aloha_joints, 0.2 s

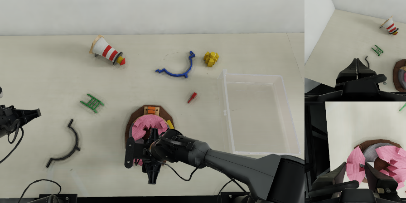R joints 61 95 -54 12 38 -36, 150 6 79, 3 27 -96, 100 -6 2, 50. L joints 17 57 -49 1 52 0, 246 369 234, 53 17 -83, 28 -96 -1, 0. Camera 9 -10 834, 42 -1 -91, -1 -100 0
[0.296, 1.000, -0.850, 0.009, 0.904, -0.005, 0.00, 1.060, 1.667, -0.938, 0.202, 0.656, -0.620, 0.51]

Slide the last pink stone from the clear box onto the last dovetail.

[0.296, 1.000, -0.850, 0.010, 0.904, -0.005, 0.00, 1.040, 1.680, -0.935, 0.211, 0.646, -0.631, 0.39]
